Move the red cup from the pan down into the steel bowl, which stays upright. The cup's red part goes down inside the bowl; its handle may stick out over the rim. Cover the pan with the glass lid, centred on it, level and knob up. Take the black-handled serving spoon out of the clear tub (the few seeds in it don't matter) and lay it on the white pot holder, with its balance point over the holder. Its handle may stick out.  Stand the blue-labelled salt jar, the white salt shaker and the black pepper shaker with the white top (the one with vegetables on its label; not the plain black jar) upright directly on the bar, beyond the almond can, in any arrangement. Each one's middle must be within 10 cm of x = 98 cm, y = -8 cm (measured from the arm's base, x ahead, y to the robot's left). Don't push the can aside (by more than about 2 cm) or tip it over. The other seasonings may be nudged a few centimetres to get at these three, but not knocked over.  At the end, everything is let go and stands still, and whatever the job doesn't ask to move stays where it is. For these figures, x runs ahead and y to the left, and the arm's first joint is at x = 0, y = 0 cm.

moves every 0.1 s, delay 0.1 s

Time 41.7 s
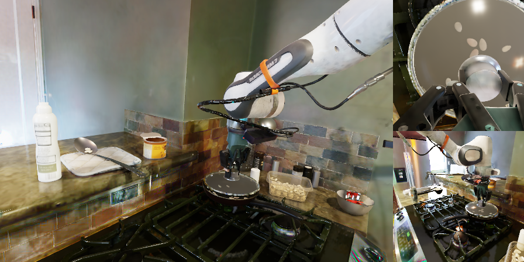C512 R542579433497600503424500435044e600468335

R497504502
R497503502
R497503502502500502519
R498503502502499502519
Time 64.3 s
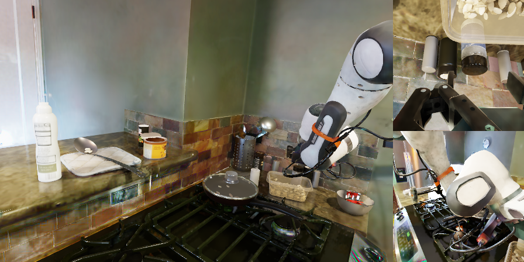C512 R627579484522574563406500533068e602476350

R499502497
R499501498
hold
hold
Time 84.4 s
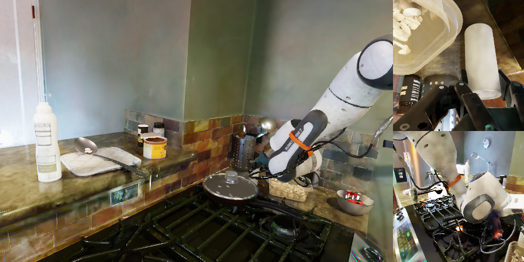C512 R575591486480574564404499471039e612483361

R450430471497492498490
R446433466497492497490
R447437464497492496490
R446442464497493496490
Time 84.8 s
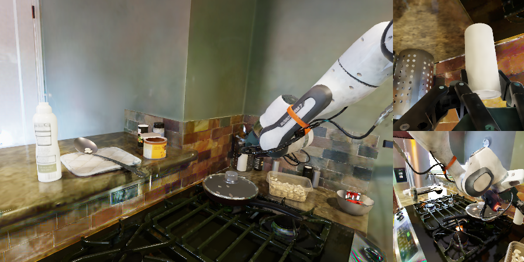C512 R558571481475575561407498464039e613474351

R444446465497493497490
R440448466498494498490
R437449467498494498490
R436451468498494499490
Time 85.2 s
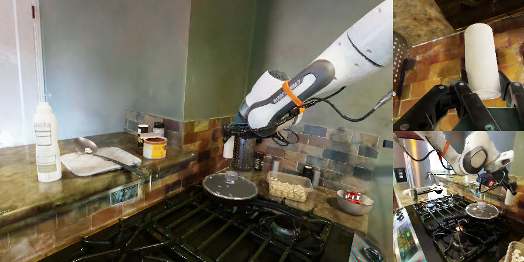C512 R539555471472576558410500456039e611469342

R435452469498494499490
R435454471498494499490
R434456472499494499490
R432460474499494500490
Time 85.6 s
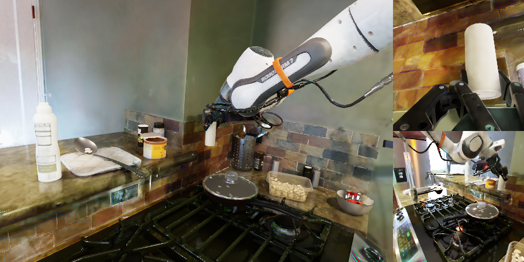C512 R519541462468577555414500449039e608467337

R430463477500494500490
R428468482501494500490
R426474488502493500490
R424482495502493501490
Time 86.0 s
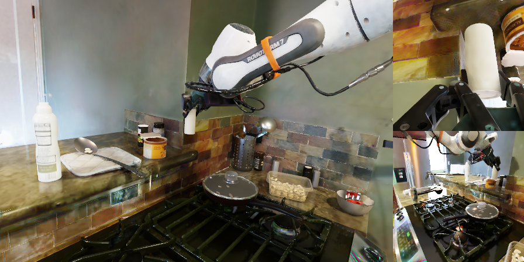C512 R498529452463577552418500443039e603468336

R422488500503493502490
R423494507503493502490
R423499510504493503490
R427502514504494503490
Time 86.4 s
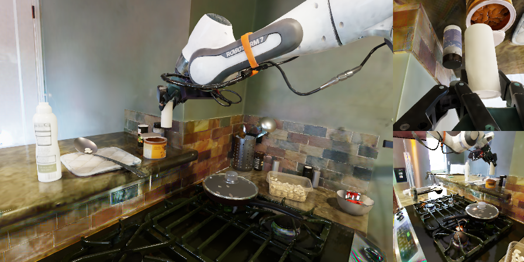C512 R477525449457575551423500436039e595474342

R431504517504494503490
R439505519504495502490
R444505520504495502490
R452505521504495501490
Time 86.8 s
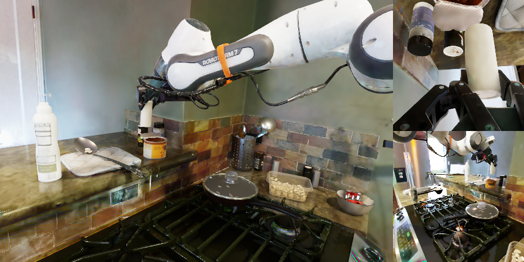C512 R459526451451572550427498431039e585485349

R458505522504495500490
R466505520503496500490
R472504518503496500490
R479503512502497500490
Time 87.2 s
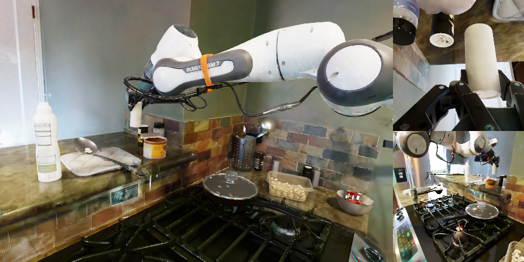C512 R450528456449571549430498429039e577496354

R485501506502498499490
R489500502
R491498498
R492498497
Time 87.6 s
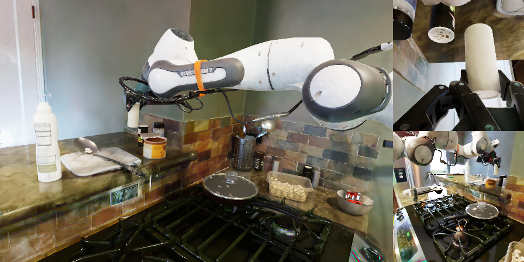C512 R447529459448570549430498429039e574503356

R493499497
R494500497
R496501499
R499502501
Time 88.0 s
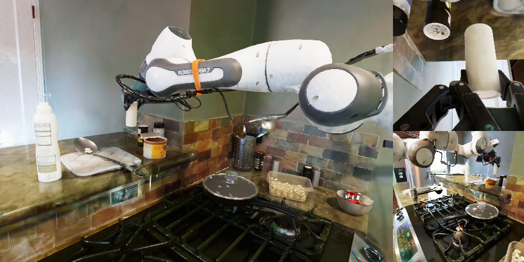C512 R445528458448570549431499428039e572505356

R501501502
R502500502
R502499501
hold
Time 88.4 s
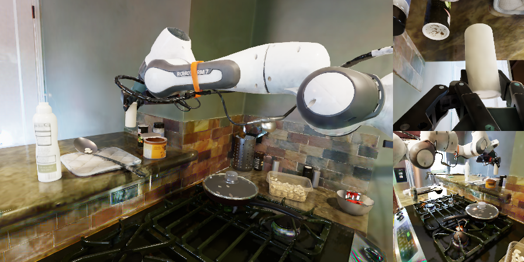C512 R445529459448570549431500427039e571506356

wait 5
R501515499498500499490
R502530499497500497490
R501547499496500496490
R501559499495500496490
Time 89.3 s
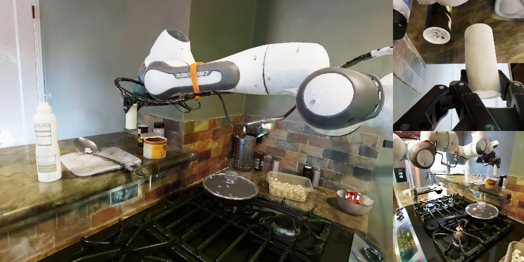C512 R445532459450571549431501427039e571507356

R500557499496500498490
R498549499
R498534500
R498523500
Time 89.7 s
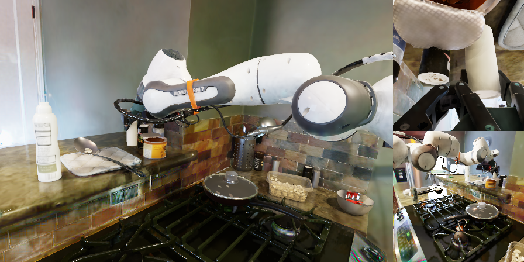C512 R446548458453575546432502427039e571510358

R499512500
R499505499
R499502500
hold
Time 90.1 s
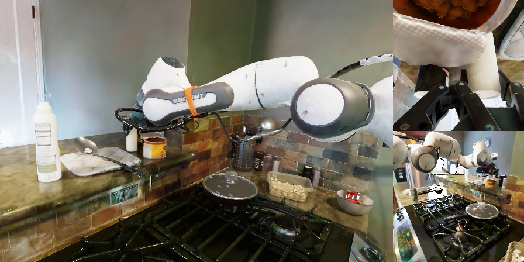C512 R445552458453575546432502427039e571510358

R499501500500501502514
R499501500500501502514
R500501500500501502514
R501502499500501501508
